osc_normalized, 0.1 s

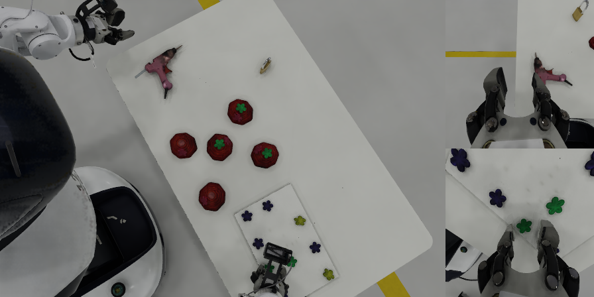R 353 -359 26, 33 26 -91, 63 -78 1, 45. L 356 434 152, 82 2 -58, 2 -100 0, 55. Camera 306 -177 1107, 10 17 -98, 86 -52 0

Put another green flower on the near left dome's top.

[0.002, 0.000, -0.014, 0.000, 0.000, 0.000, 0.24, 0.000, 0.000, 0.000, 0.000, 0.000, 0.000, 0.09]
